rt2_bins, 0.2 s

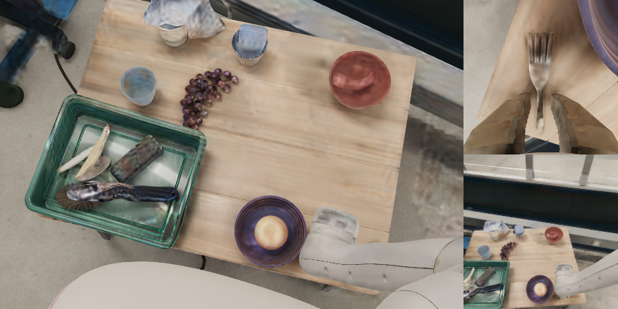R 368 -186 15, 12 -23 -97, 88 48 0, 25. Camera 146 10 1307, 30 6 -95, 20 -98 0

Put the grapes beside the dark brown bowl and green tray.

0 129 129 146 128 128 128 204
